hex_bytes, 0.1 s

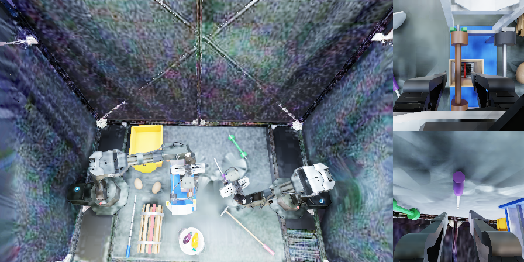R 147 1176 314, -32 64 70, -91 1 -42, 27. L -41 1088 277, 2 94 -33, -100 0 -6, 35. Camera 1236, -1 89 45, 100 1 0

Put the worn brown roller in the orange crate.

8008008008008008009547ED800828800800800785
